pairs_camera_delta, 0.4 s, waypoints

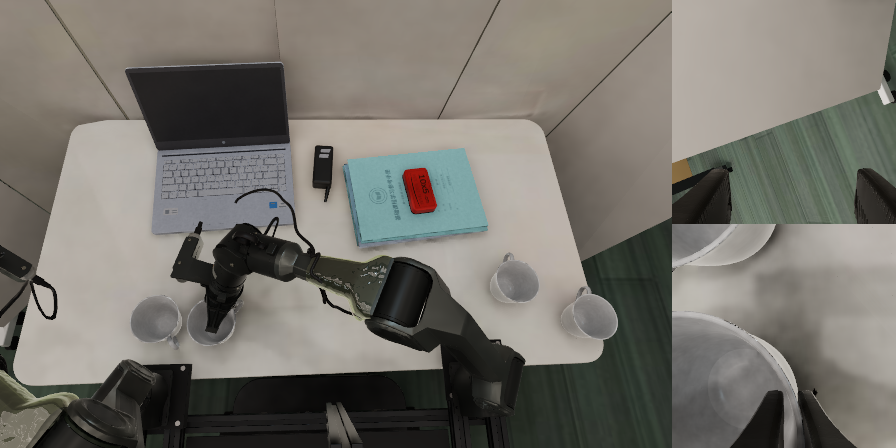R -229 151 782, -37 52 77, 11 -80 59, 6. L -600 83 609, -68 -12 73, 52 62 59, 54. Camera 864, 5 -38 -92

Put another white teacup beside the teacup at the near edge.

R: position x=-2 y=-2 z=+3 rotation rx=+0.6 ry=-1.2 rz=+0.7 grip=-6 | L: position x=+0 y=+0 z=+0 rotation rx=+0.0 ry=-0.1 rz=-0.1 grip=+1
